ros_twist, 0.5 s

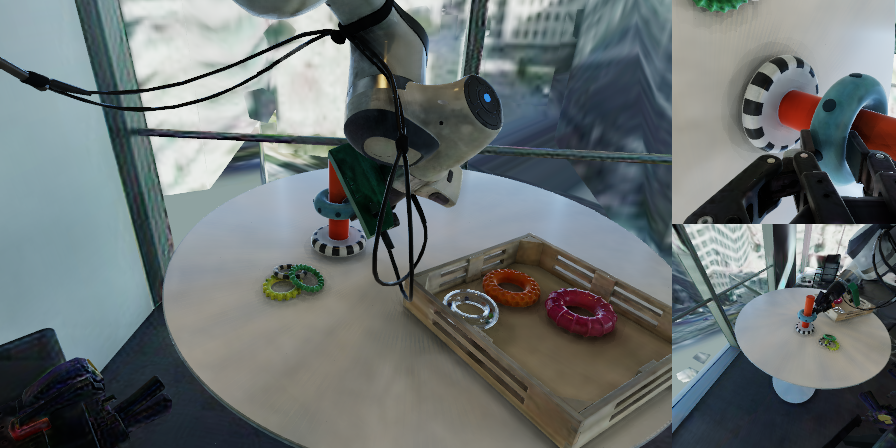R 678 106 99, 6 72 -69, 3 69 72, 29. Camera 203 -438 458, 55 69 -48, 78 -63 0

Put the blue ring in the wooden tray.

twist: {linear: {x: 0.001, y: -0.018, z: 0.188}, angular: {x: -0.01, y: 0.00, z: -0.03}}
gripper: {position: 0.000}
